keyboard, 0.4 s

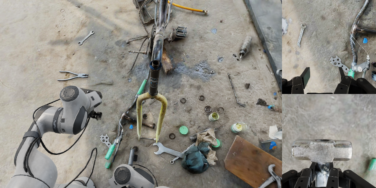R -69 1184 -20, 1 100 0, -99 1 13, 28. L -263 991 262, 0 100 1, 98 0 -20, 61. Camera 1253, 0 93 37, 100 0 0

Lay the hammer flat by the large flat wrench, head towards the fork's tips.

R> d18 r16 w21 e17 x28
